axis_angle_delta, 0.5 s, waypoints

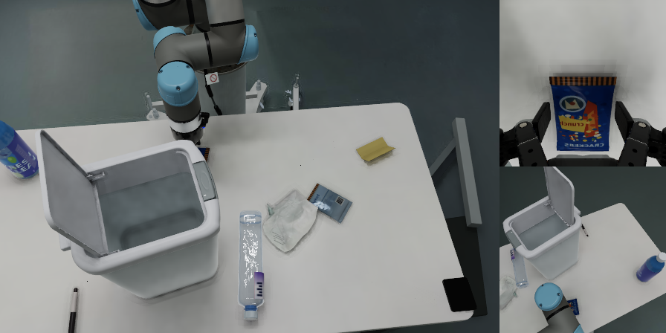R 407 120 26, 0 0 -100, 97 23 0, 74. Camera 849 441 979, -43 -16 -89, -37 93 1

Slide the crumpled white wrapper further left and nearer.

position: 0.2 3.0 3.2; rotation: 0.02 -0.05 -1.00 6.0; gripper: 3.5
